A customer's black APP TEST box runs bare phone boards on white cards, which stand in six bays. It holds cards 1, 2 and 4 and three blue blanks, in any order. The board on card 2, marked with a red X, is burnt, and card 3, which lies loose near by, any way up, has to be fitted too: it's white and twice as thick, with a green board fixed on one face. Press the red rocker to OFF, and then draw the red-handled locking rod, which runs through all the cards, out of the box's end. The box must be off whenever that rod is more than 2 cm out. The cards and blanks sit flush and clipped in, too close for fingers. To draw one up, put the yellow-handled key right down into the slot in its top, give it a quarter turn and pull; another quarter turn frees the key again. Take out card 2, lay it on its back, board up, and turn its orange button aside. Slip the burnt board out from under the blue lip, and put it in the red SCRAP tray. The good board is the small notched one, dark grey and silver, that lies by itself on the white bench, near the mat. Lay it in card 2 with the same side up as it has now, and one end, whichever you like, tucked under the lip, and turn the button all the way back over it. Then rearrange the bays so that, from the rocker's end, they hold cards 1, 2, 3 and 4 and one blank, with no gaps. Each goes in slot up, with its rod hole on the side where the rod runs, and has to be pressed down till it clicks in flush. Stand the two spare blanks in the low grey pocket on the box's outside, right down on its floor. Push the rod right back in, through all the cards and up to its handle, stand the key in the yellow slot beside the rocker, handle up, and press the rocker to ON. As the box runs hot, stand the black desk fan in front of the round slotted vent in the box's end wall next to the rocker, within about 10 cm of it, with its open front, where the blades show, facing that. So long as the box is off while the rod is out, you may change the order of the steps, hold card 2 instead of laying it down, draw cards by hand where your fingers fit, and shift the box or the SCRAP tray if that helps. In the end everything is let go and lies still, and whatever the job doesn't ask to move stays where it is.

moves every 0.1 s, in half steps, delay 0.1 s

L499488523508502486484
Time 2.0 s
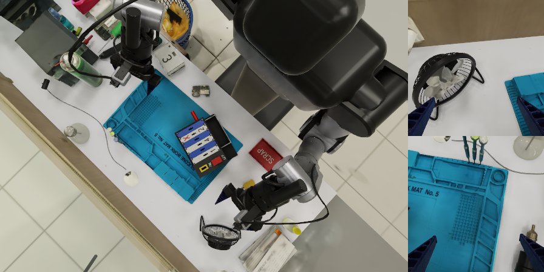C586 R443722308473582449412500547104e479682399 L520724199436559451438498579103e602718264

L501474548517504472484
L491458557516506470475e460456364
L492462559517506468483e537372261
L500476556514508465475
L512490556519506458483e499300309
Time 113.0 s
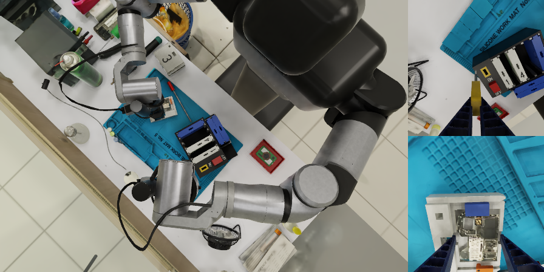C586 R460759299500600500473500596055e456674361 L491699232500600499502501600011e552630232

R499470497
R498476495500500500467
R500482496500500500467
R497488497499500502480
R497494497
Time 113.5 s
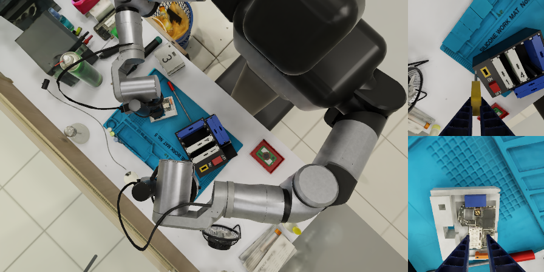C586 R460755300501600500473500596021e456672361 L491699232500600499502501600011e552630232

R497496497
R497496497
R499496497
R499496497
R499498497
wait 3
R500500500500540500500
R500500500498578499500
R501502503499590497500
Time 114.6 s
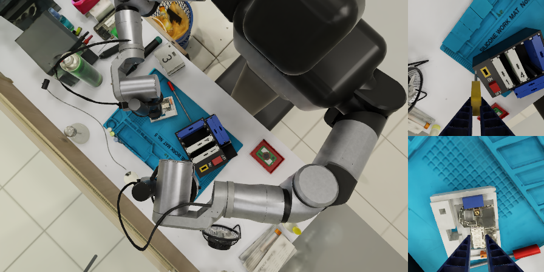C586 R460754299500600500494500600020e456672362 L491699232500600499502501600011e552630232

R502502501500590500500
R500502500500590500500
R504500501498590499500
R504502501500552500500
R504502501501510498500
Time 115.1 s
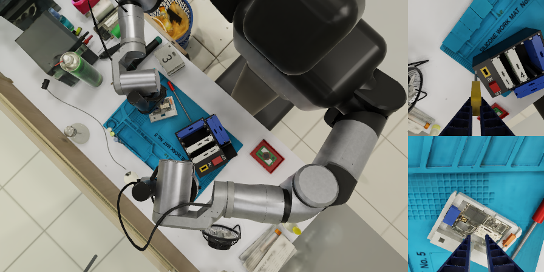C586 R459754299499600500567501574020e457675366 L491699232500600499502501600011e552630232

hold
hold
hold
R504500500500504500500e501502503
R510502502500512500500e502504505
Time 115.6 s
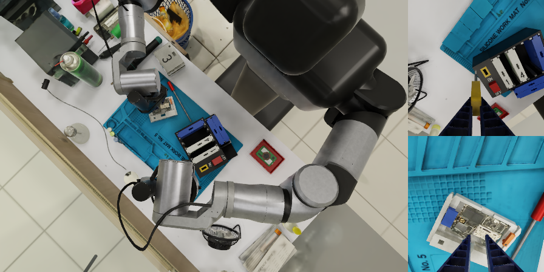C586 R459754299500600500569500572020e457675366 L491699232500600499502501600011e552630232

R519504505500522500500e505508508
R529506509500532500500e508514512
R535506509500538500500e510516513
R537504510500540500500e510516513
R533504509500540500500e510514513
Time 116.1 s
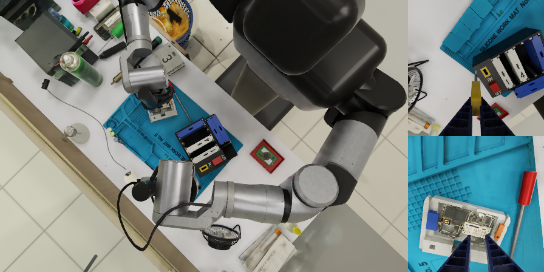C586 R465755301499600500586501551020e459677369 L491699232500600499502501600011e552630232

R529502507499536497500e510514513
R525500508499528497500e508510512
R515500506500516500500e506506507
R507500503e501504503
hold
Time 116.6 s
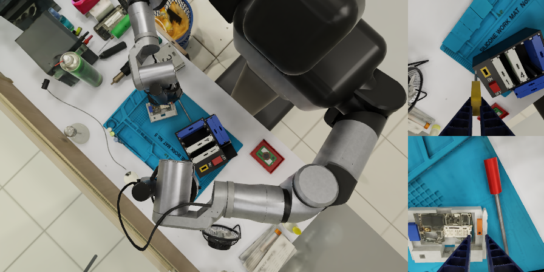C586 R470755302500600500596500529020e461680371 L491699232500600499502501600011e552630232

hold
hold
hold
hold
R502506501
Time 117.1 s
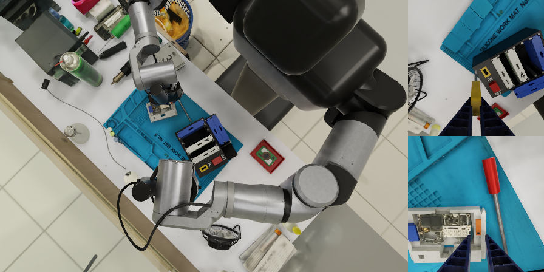C586 R470755302500600500596500528020e461680371 L491699232500600499502501600011e552630232

R502510501
R502510501
R500508500
R500504500500498500480
R502502501500498500480
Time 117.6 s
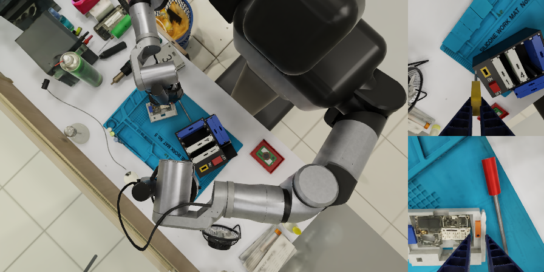C586 R470757302500600500596500528014e461681371 L491699232500600499502501600011e552630232

R500502500500500500492
R500502500500500500494
R500502500500500500494
R500502500500500500494
R500504500
R500506500
R500506500500470500494
R500506500500438500494
R500506500500430500494
